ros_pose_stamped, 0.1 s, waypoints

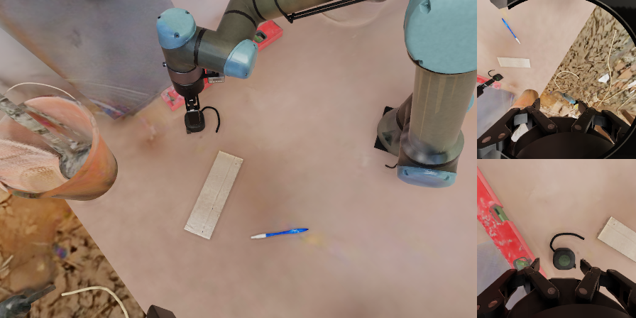R 567 -135 62, 1 2 -100, -51 86 1, 88. L 375 374 419, 47 2 -88, -2 100 2, 87. Camera 277 245 877, 14 -33 -93, -93 -37 -1
right_pose: {position: {x: 0.5666, y: -0.1354, z: 0.0620}, orientation: {x: -0.262, y: 0.965, z: 0.007, w: 0.008}}
right_gripper: {position: 0.0876}
left_pose: {position: {x: 0.3747, y: 0.3743, z: 0.4185}, orientation: {x: -0.009, y: 0.970, z: 0.011, w: 0.244}}
left_gripper: {position: 0.0875}

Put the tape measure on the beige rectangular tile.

right_pose: {position: {x: 0.5648, y: -0.1212, z: 0.0439}, orientation: {x: -0.270, y: 0.963, z: 0.000, w: 0.000}}
